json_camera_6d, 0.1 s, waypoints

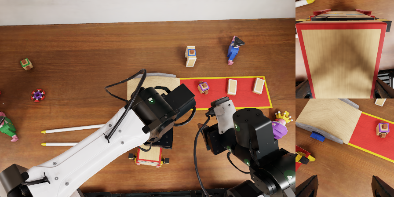R 180 71 606, -28 -28 92, 91 -38 16, 59. L 10 114 601, 0 38 92, 99 11 -4, 63. Camera 793, 0 -36 -93
{"right": {"position": [0.180, 0.071, 0.606], "rotation": [-0.308, -0.880, -0.362, 0.910, -0.384, 0.159], "gripper": 0.059}, "left": {"position": [0.010, 0.114, 0.601], "rotation": [0.114, -0.919, 0.379, 0.994, 0.105, -0.043], "gripper": 0.063}}

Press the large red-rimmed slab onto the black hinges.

{"right": {"position": [0.180, 0.072, 0.606], "rotation": [-0.305, -0.881, -0.362, 0.909, -0.383, 0.164], "gripper": 0.060}, "left": {"position": [0.010, 0.115, 0.603], "rotation": [0.116, -0.920, 0.375, 0.993, 0.108, -0.041], "gripper": 0.022}}
